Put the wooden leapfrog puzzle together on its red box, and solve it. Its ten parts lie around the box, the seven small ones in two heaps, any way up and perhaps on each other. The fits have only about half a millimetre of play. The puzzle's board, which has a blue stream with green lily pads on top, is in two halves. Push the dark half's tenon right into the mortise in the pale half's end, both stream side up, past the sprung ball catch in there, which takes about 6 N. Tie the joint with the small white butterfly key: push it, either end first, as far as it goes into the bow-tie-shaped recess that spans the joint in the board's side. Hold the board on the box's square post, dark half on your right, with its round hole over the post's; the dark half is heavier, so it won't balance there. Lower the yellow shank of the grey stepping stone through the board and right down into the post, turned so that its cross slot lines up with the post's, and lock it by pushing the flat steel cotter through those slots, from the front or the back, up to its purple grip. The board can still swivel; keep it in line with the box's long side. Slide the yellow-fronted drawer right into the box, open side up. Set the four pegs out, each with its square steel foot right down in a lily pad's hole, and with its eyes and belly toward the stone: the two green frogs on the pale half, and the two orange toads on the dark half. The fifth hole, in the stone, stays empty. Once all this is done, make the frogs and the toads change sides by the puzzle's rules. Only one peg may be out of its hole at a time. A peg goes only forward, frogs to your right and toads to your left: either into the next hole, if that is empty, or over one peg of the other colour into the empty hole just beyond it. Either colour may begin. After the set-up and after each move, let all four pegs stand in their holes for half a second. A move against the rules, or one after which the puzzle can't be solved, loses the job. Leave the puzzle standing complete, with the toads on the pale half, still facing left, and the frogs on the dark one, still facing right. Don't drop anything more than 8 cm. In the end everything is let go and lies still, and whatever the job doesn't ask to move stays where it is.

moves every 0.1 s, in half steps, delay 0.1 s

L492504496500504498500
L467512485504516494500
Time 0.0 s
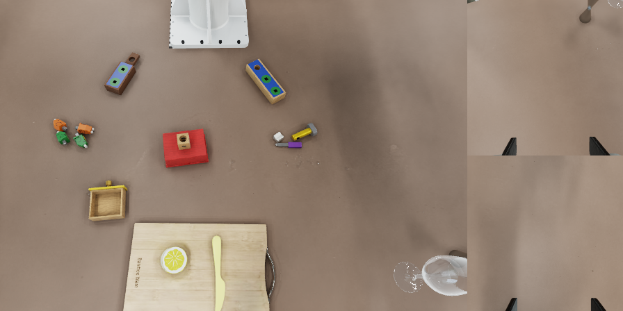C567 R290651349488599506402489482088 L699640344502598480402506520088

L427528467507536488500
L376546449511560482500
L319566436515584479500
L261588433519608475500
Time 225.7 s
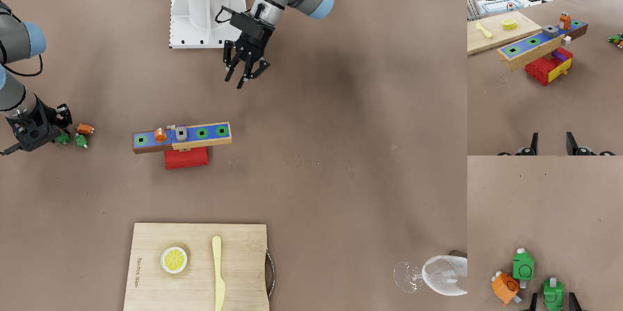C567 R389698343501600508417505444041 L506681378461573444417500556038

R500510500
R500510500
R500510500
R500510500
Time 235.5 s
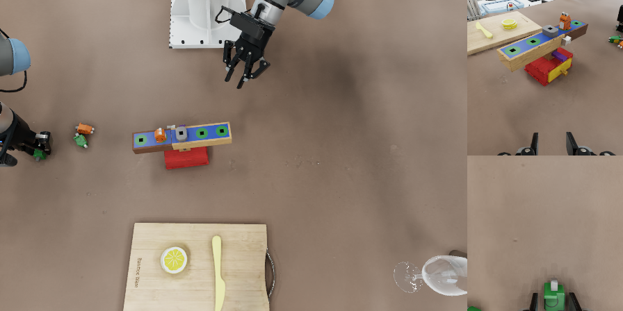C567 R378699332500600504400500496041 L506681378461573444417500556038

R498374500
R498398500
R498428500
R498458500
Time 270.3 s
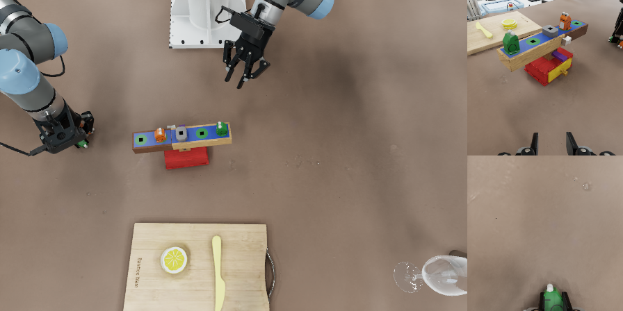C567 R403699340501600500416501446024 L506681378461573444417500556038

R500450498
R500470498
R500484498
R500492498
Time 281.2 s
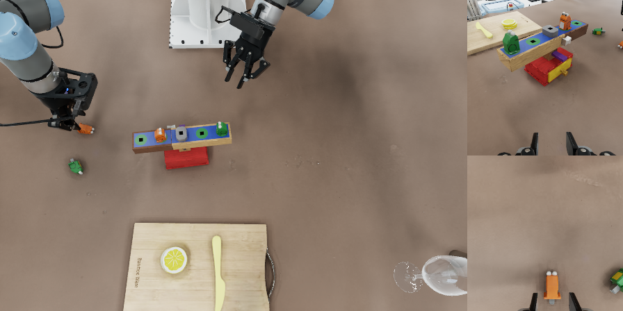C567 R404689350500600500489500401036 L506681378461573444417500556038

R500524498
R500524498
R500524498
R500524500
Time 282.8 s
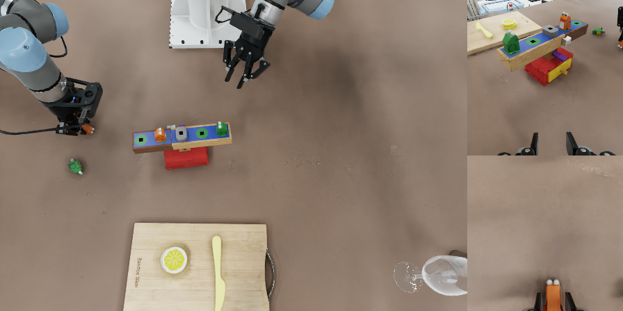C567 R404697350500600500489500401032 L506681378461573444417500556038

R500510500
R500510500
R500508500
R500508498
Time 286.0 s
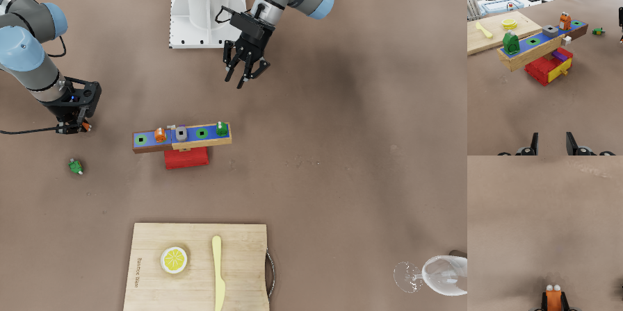C567 R404696350501600500488500401018 L506681378461573444417500556038

R500484500
R502492500
R500494500
R502496500
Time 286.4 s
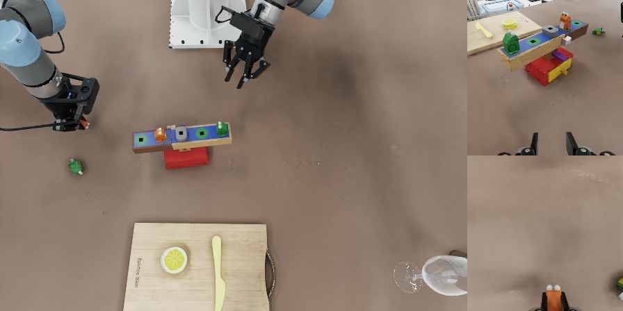C567 R404693350501600500488500401018 L506681378461573444417500556038

hold
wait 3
R500502500500496500490
R498504502500484500490
R498506504500468502490
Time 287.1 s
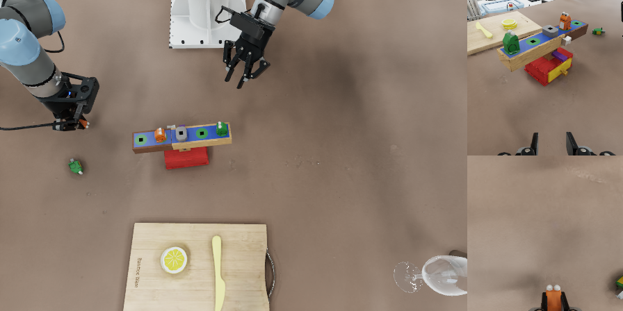C567 R404692350501600500489500401018 L506681378461573444417500556038

R496508506500448502490
R494512510500432502490
R491514512500420502490
R491514514500414502490
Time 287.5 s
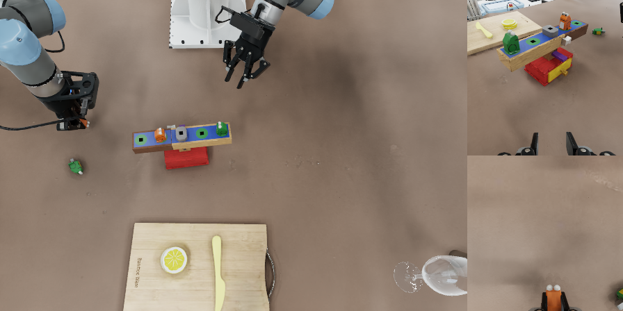C567 R404693350500600500512500401018 L506681378461573444417500556038

R493514512500416502490
R493512512500424502490
R494510508500442502490
R496508506500460502490
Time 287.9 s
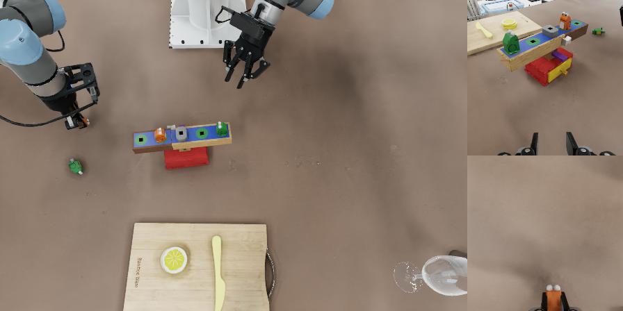C567 R403694351500600500541500409018 L506681378461573444417500556038

R498506504500476502490
R498504504500488500490
R498504502
hold
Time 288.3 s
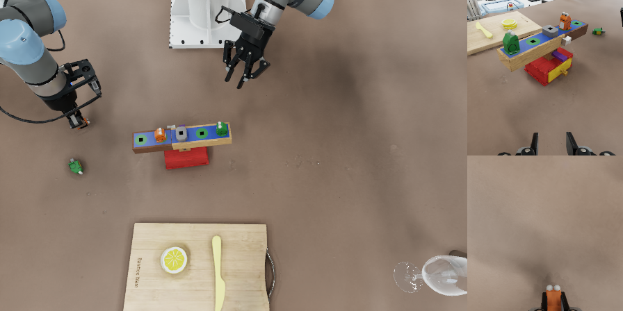C567 R403695352499600500553500415018 L506681378461573444417500556038

hold
hold
hold
hold
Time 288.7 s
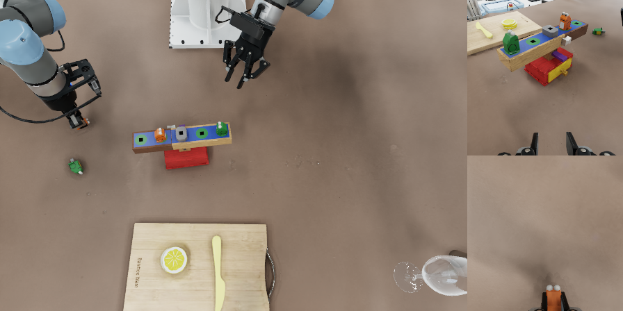C567 R403695352500600500553500415018 L506681378461573444417500556038

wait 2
R500502500
R500506500
R500510500
R500512500
R502512500
R502510498
R502508498
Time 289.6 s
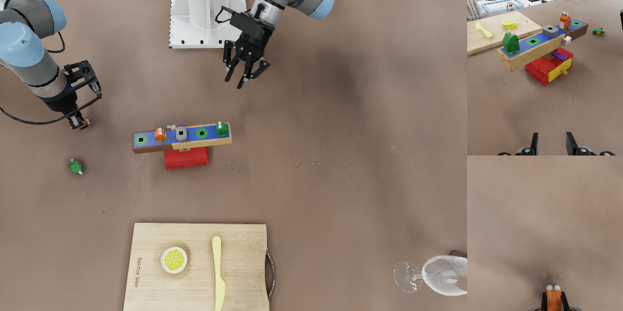C567 R403697352500600500553500415018 L506681378461573444417500556038

R502508498
R502508498
R502508500
R502508500
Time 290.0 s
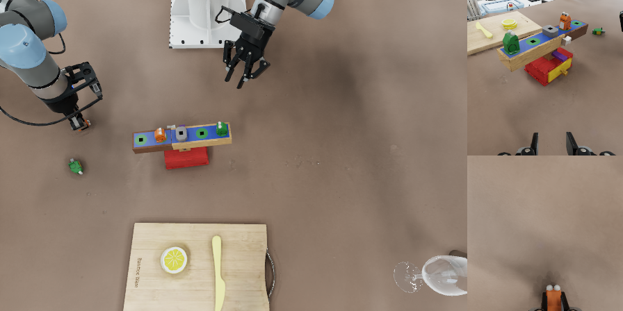C567 R403698352500600500553500415018 L506681378461573444417500556038

R502508500
R502508498
R502508498
R502506498
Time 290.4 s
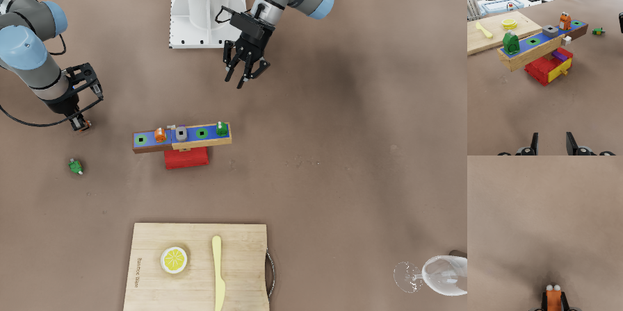C567 R403699352500600500553500415018 L506681378461573444417500556038

R502506498
R502506498
R502506498
R502504500
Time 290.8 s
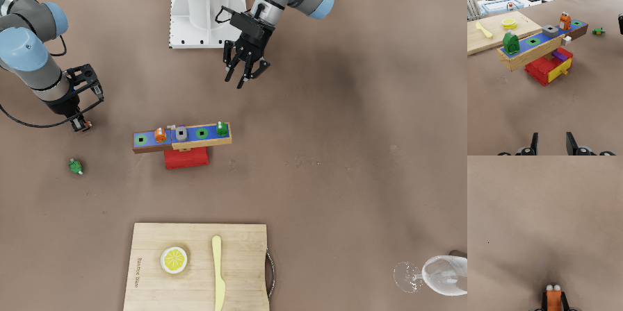C567 R403700352500600500553500415018 L506681378461573444417500556038

hold
hold
hold
hold
R500500498500500500518
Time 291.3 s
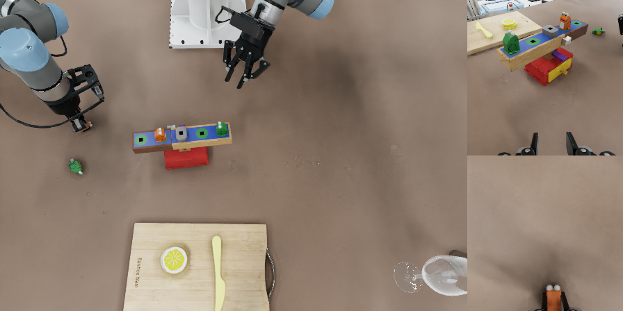C567 R403700352500600500553500415018 L506681378461573444417500556038

R500500498500500500518
R500500498500500500518
R500500498500500500518
R500500500500500500516
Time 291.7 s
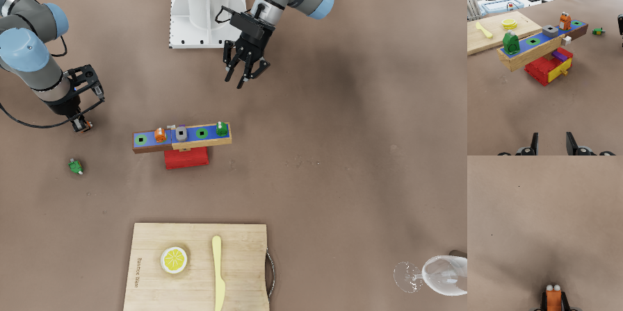C567 R403700352500600500553500415035 L506681378461573444417500556038

hold
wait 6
R500474500
R500450500
R498444500
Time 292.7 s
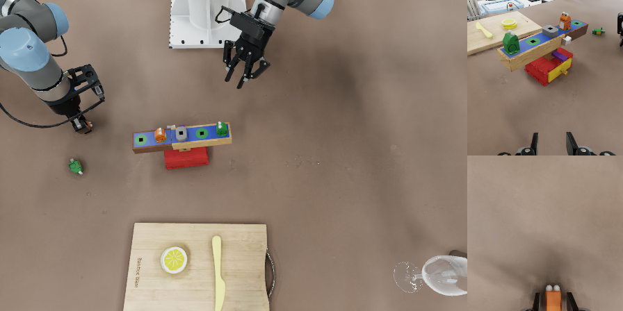C567 R403699352500600500553500415036 L506681378461573444417500556038

R498446500
R498454500
R498460500
R498462500
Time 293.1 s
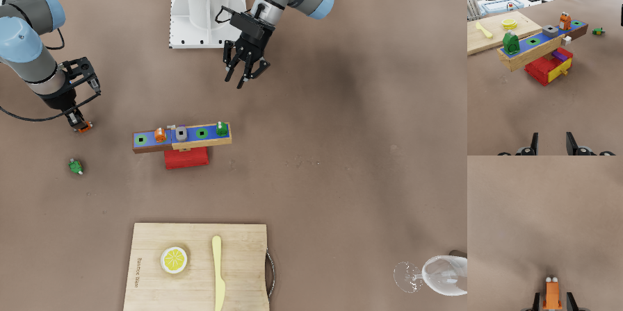C567 R403693352500600500553500415036 L506681378461573444417500556038

R498464500
R498438500
R498410500
R498420500
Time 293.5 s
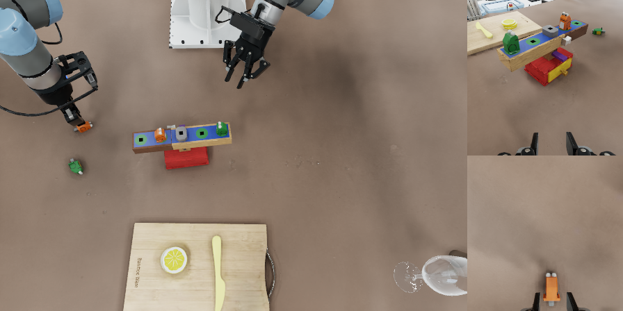C567 R403688352500600500553500415036 L506681378461573444417500556038

R498440500
R498464500
R498482500
R498492500
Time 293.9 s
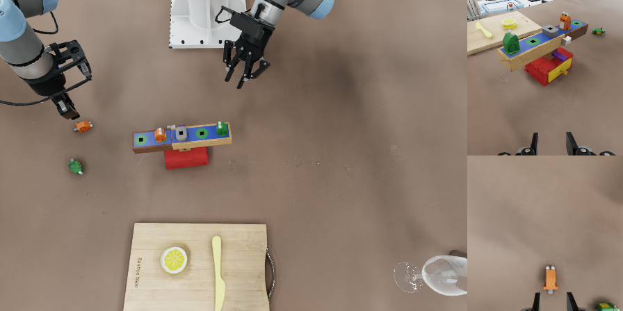C567 R403680352500600500553500415036 L506681378461573444417500556038

R498496500
hold
hold
hold
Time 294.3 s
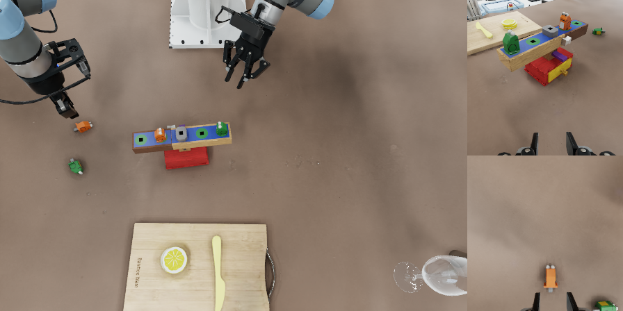C567 R403679352500600500553500415036 L506681378461573444417500556038

hold
R498508500498502504500
R496520498495504512500
R492538498491508526500
R490556498486512541500
R486566499479514557500
R486566501471514569500
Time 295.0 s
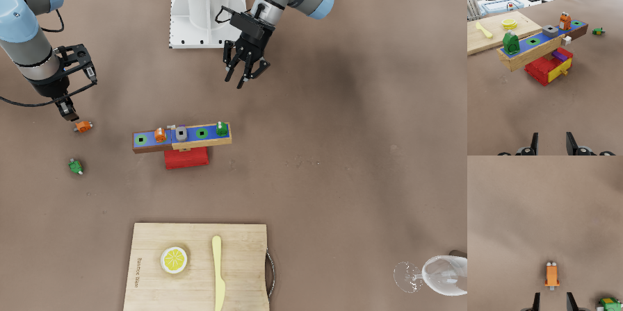C567 R402682352490599497550502413036 L506681378461573444417500556038

R490554506465510577500
R498536510459502578500
R509514512455494576500
R523494513453486572500
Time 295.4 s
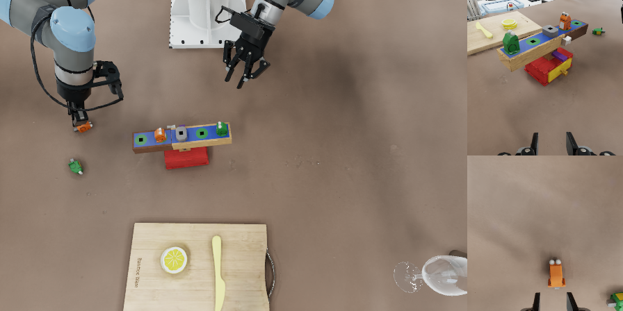C567 R400690352460591485545505411036 L506681378461573444417500556038

R535480514455480562500
R541474514462478552500
R538476512470482537500
R530482507481486523500
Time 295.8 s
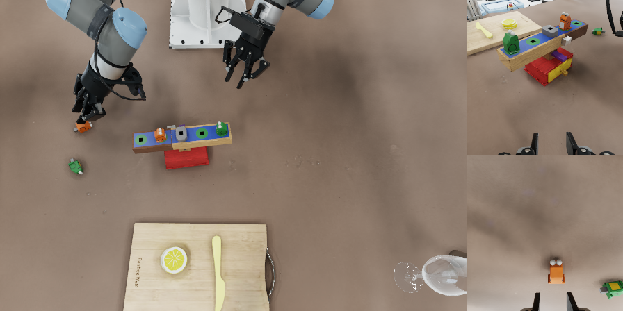C567 R403688353439572467549501413036 L506681378461573444417500556038

R520488505489492514500
R512494503494496508500
R508498502
R504500502
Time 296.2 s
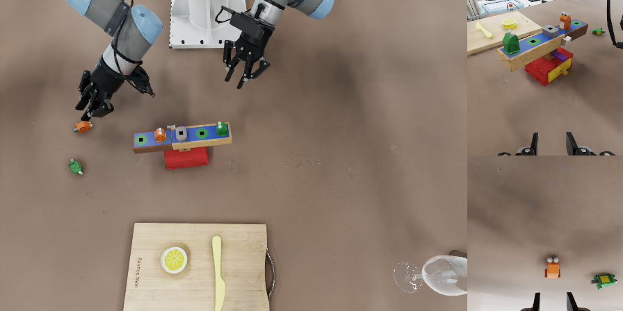C567 R405686354435565460553500415036 L506681378461573444417500556038

hold
hold
hold
hold
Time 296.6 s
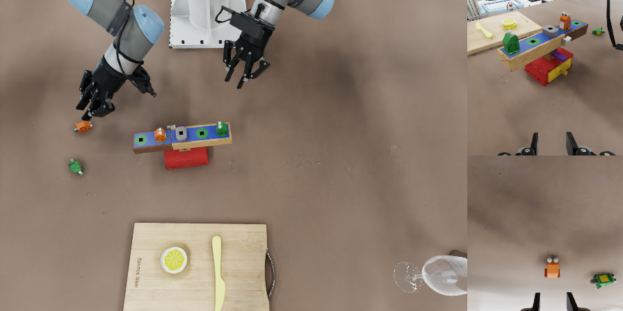C567 R406687354435564459553500415036 L506681378461573444417500556038

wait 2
R500510498
R500520498
R498528498
R498532498498498498500
R498532498
R498530498
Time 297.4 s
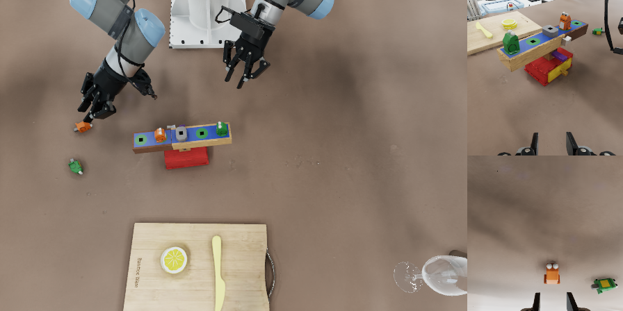C567 R406690354436564459553499415036 L506681378461573444417500556038

R496524498
R496522498
R494520498
R494516498
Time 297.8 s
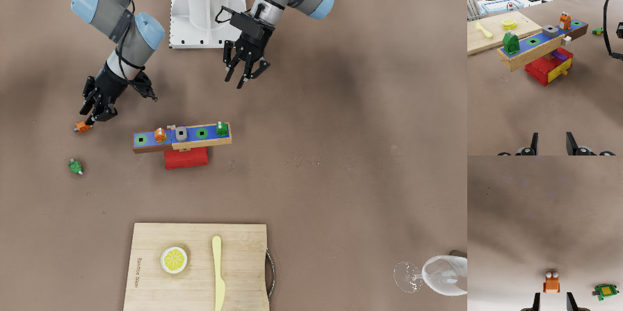C567 R406693354436565458554499416036 L506681378461573444417500556038

R492516498
R492514496
R490514496
R492510496
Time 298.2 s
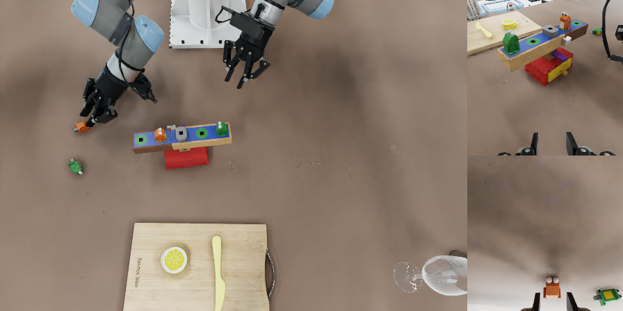C567 R405695353436565458554499416036 L506681378461573444417500556038

R492510496
R492508494
R492508494
R490506494
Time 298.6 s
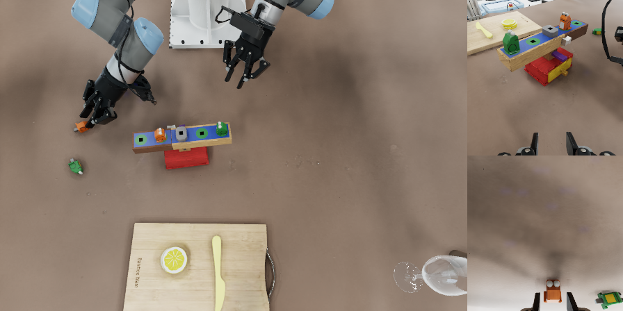C567 R404696353436565458554499416036 L506681378461573444417500556038

R490506494
R492506494
R492506494
R492506496
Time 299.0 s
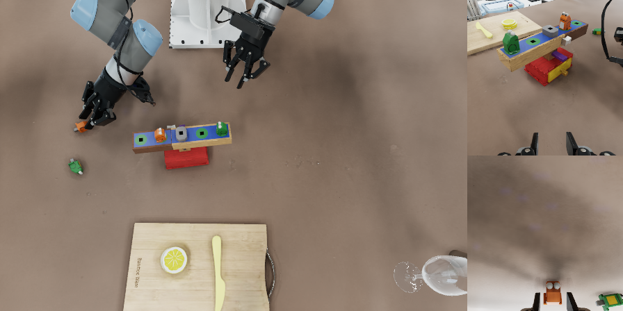C567 R404697353436565458554499416036 L506681378461573444417500556038

R492506496
R492506496
R492506496
R492506496
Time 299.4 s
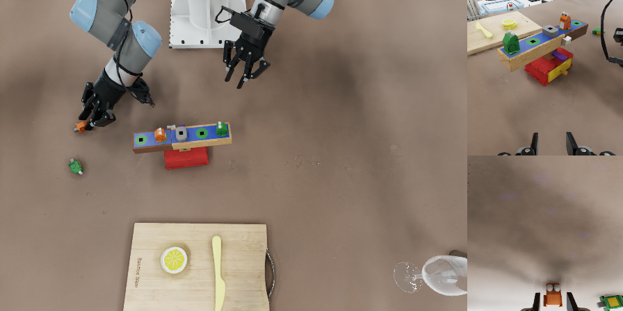C567 R403697352436565458554499416036 L506681378461573444417500556038

R492506494
R492504494
R492504496
R494502496
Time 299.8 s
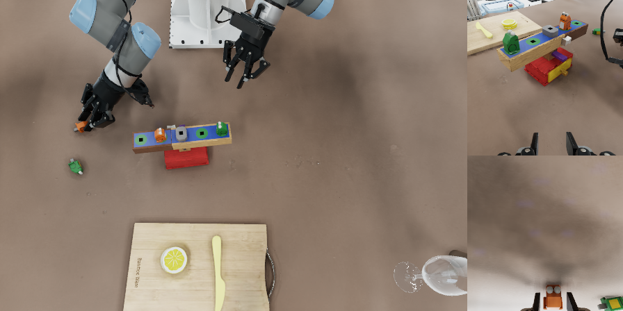C567 R403698352436565458554499416036 L506681378461573444417500556038

R496502498
R496500498
hold
hold
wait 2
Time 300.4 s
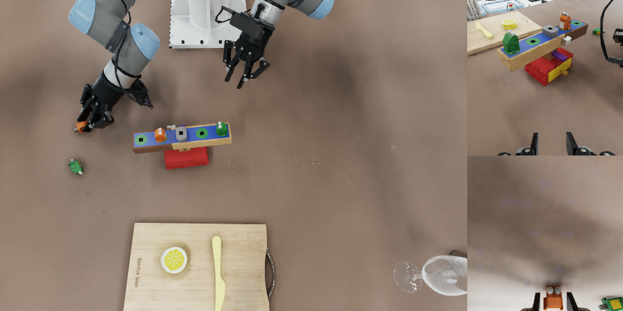C567 R402698352436564458554499416036 L506681378461573444417500556038

hold
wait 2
R502500500500500500465
R502500500500500500465
R502500500500500500465
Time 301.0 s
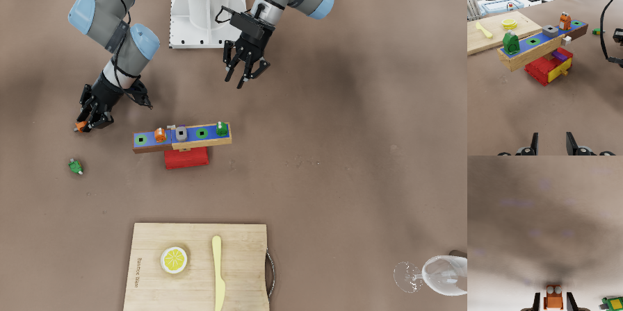C567 R402698352436564458554499416036 L506681378461573444417500556038

hold
R502500500500500500475
R500500500500500500483
R500500500500500500483
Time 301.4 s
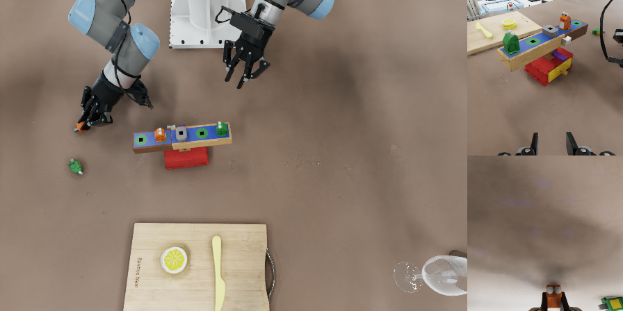C567 R402698351436564458554499416018 L506681378461573444417500556038

R498500500500500500483
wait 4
R500460500
R500420500
R500382500
R500358500
R500384500
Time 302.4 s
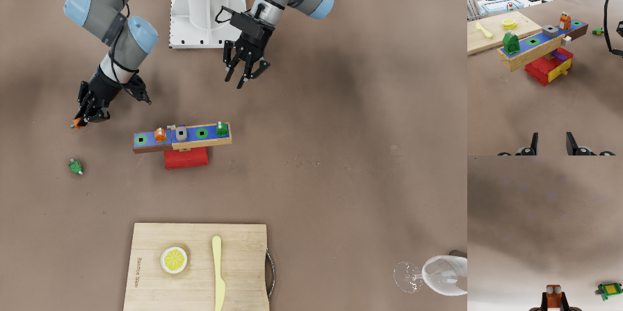C567 R402688351436565458554499416018 L506681378461573444417500556038

R500418500
R500452500
R500476500
R500490500
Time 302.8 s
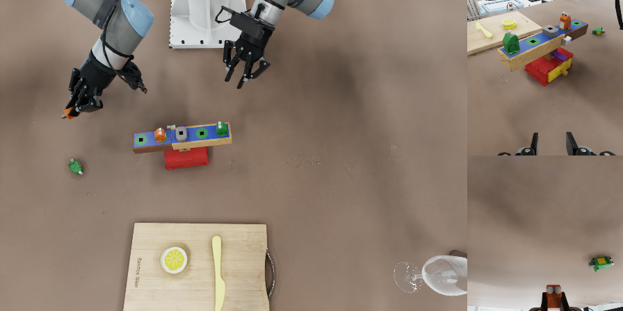C567 R402678352436564458554499416018 L506681378461573444417500556038

hold
R500506500
R502510500
R502510500
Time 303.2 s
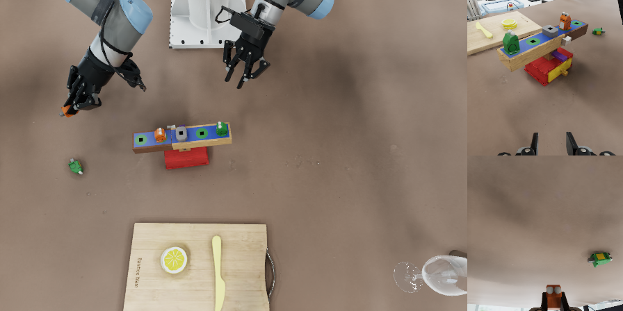C567 R402677352436564458554499416018 L506681378461573444417500556038

R500510500
R500506500
hold
hold
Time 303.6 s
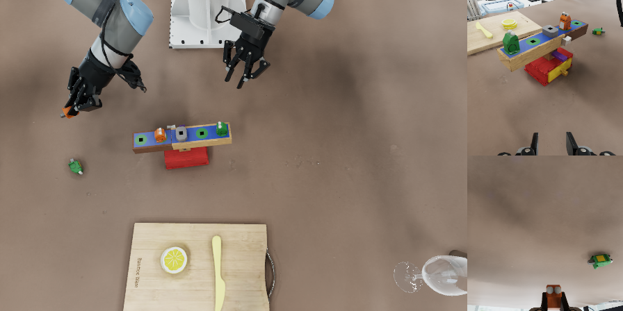C567 R402678351436565458554499416018 L506681378461573444417500556038

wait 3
R500500500500502498490
R504508496500506492490
R512520493501514480490
R523532485501522466490
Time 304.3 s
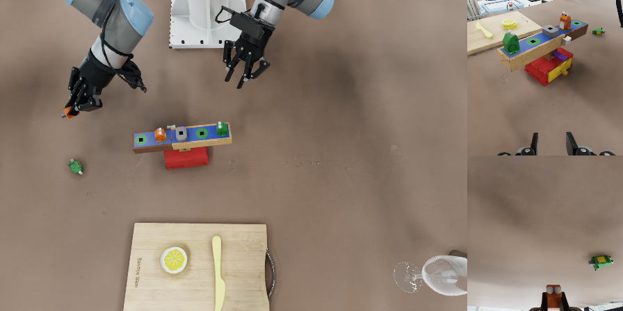C567 R402679352436565459553498415018 L506681378461573444417500556038

R535542478502530450490
R551546468505538436490
R568544459505542424490
R586536452508544416490
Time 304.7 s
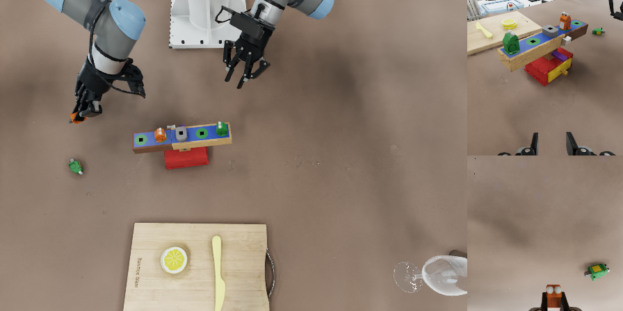C567 R406683349446577466542490410018 L506681378461573444417500556038

R601520444510542410490
R611500439514538405490
R615476437516532403490
R615450439516526405490
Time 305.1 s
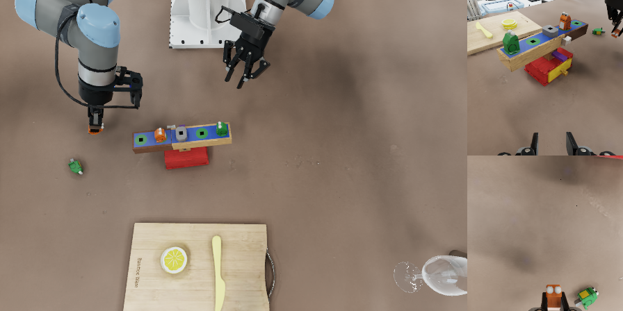C567 R419687342477595479517482403018 L506681378461573444417500556038

R607428443518520407490
R596410450518514413490
R580400459517506421490
R563396471515502431490
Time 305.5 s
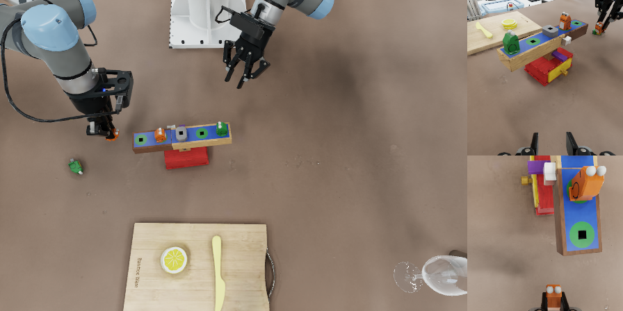C567 R432678336513598487502486401018 L506681378461573444417500556038

R545402480513498442490
R531416487510496454490
R518436493507496466490
R510458494505496478490
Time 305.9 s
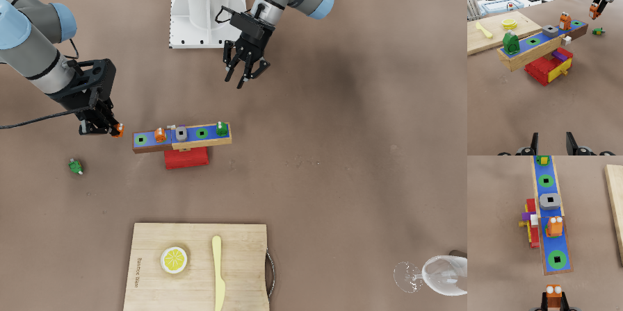C567 R438668334534594491500491400018 L506681378461573444417500556038

R504476496503498488490
R502488496
R500494498
hold
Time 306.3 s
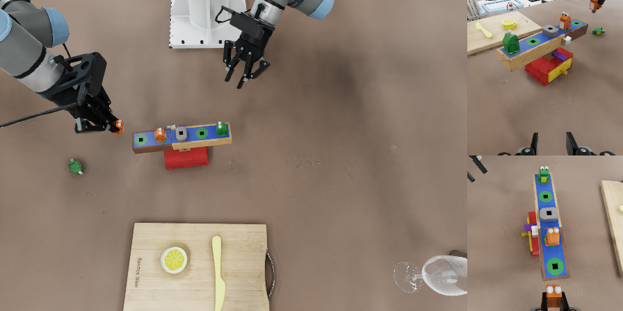C567 R439664334541591493501492400018 L506681378461573444417500556038

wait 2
R502500496500500498490
R514504493502498492490
R531508487505496484490
R547510484507492474490
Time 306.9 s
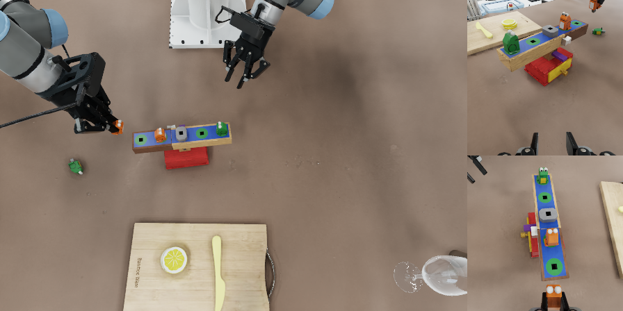C567 R439664333542591494501493400018 L506681378461573444417500556038

R557510484507490466490
R557510486510486462490
R552508490512484460490
R542506496512482464490
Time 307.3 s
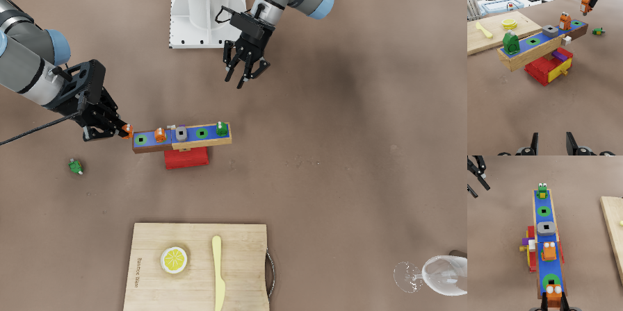C567 R446666331555584499504496400018 L506681378461573444417500556038

R530504499511484468490
R520502503507486476490
R512500503505490484490
R508500502502494490490
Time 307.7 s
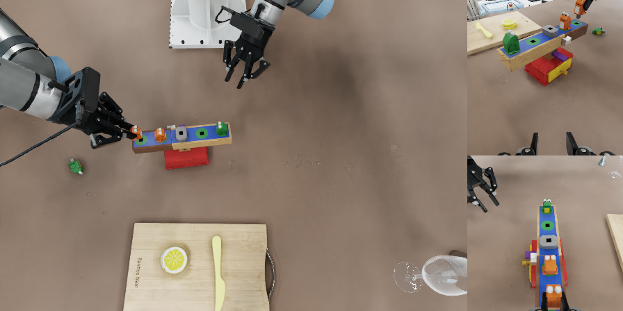C567 R449666331565576506511499401018 L506681378461573444417500556038

R504500500
hold
hold
hold
